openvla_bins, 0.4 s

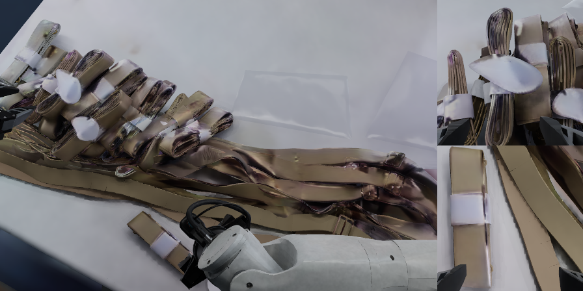R -21 186 768, -24 9 97, 69 -68 23, 65. L -377 -83 785, 52 -24 82, 69 68 -25, 49. Camera 924, 0 -35 -94

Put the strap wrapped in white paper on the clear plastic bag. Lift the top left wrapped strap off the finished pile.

113 146 136 123 129 124 206 124 129 136 123 127 131 140
